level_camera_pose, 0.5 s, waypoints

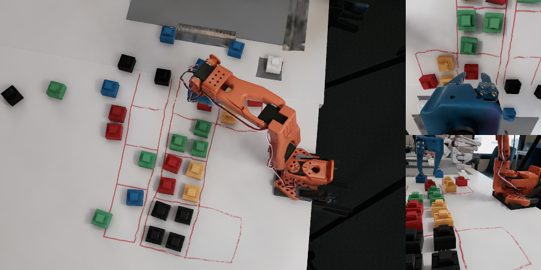R -2 833 326, 1 100 2, -98 1 18, 27. Camera 896, 0 96 29, 100 0 0
R499708332501600502402501518027

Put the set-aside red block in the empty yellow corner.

R502710337503600501402503518027
